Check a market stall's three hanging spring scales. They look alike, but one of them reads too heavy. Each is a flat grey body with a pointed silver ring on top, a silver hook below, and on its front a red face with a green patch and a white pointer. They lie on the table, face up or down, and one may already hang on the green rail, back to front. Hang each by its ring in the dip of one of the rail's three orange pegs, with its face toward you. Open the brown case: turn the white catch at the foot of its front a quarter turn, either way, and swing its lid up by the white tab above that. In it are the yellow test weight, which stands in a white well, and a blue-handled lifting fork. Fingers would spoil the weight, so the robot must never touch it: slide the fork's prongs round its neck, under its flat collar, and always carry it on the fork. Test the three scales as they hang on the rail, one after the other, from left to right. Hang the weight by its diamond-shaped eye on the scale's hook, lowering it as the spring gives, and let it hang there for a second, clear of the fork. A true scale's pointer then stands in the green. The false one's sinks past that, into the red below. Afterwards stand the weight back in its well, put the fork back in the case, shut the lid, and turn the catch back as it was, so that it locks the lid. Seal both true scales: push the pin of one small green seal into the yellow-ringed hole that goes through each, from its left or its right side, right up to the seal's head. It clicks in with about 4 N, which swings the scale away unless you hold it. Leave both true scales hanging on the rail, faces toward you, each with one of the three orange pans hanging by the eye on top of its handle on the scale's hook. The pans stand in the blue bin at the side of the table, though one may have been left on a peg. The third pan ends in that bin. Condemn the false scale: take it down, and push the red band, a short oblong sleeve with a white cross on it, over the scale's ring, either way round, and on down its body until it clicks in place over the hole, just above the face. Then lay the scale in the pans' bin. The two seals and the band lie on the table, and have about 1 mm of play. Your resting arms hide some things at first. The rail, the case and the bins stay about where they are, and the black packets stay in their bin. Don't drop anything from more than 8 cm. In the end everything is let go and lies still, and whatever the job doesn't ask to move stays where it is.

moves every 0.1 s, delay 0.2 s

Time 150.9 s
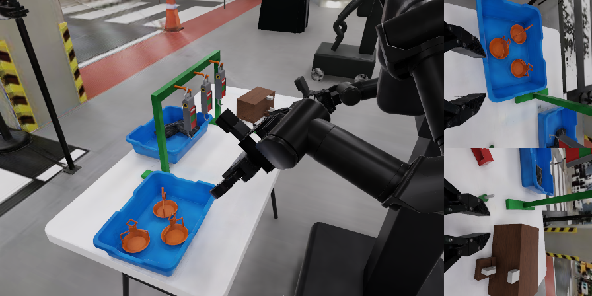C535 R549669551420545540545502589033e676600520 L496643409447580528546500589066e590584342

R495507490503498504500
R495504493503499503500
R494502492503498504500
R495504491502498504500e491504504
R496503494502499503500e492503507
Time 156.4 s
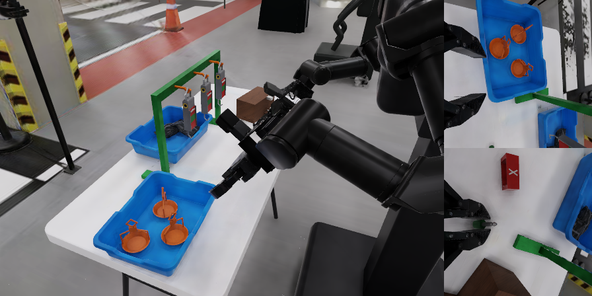C535 R537678543444582513495481598018e646598549 L496643409447580528546500589066e590584342

R498499501501492484490
R498499501501492484490
R499499501502492483490
R499499501502492483490
R498498501502492484490
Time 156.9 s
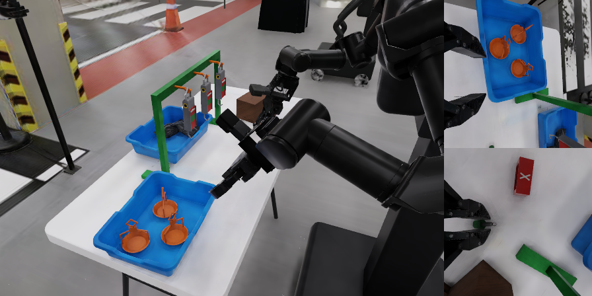C535 R538678542471595509475483595018e625594552 L496643409447580528546500589066e590584342

R498498503502492484490
R499499503502492484490e449470502
R499499505503493484490e449467499
R499498508504493484490
R499498507503492484490
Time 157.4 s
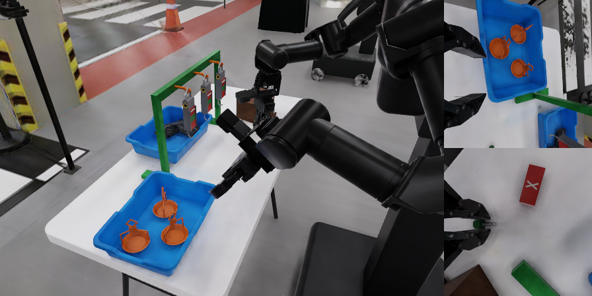C535 R539679541500600508458492590017e601584551 L496643409447580528546500589066e590584342

R499499507504492485490
R499501509504494489490
R499504507503496493490
R500503507502499496514
R500500504501500499510e494494497
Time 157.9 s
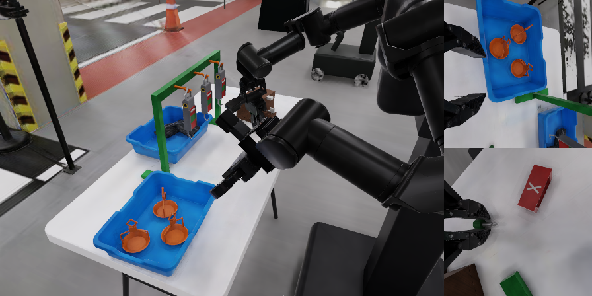C535 R539679541520597512447501585017e584573544 L496643409447580528546500589066e590584342

R500500503501500500507
R499500505
hold
hold
hold
